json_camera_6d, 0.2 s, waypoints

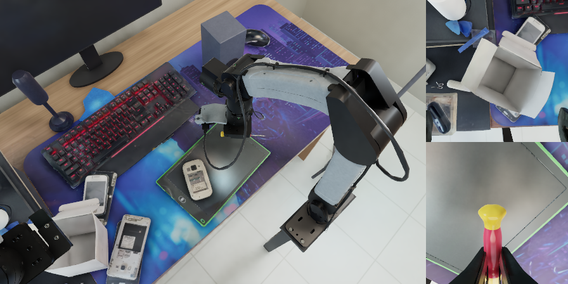R 62 -23 790, 2 45 89, 7 -89 45, 12. L -285 164 434, -29 9 95, 76 -58 29, 98. Camera 766, 0 -44 -90
{"right": {"position": [0.062, -0.023, 0.790], "rotation": [-0.998, -0.051, 0.043, 0.065, -0.892, 0.448], "gripper": 0.012}, "left": {"position": [-0.285, 0.164, 0.434], "rotation": [-0.579, -0.809, -0.099, 0.761, -0.580, 0.289], "gripper": 0.098}}

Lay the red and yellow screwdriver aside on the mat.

{"right": {"position": [0.090, -0.057, 0.796], "rotation": [-0.999, -0.038, 0.014, 0.040, -0.901, 0.431], "gripper": 0.009}, "left": {"position": [-0.285, 0.164, 0.434], "rotation": [-0.579, -0.809, -0.100, 0.761, -0.580, 0.289], "gripper": 0.098}}
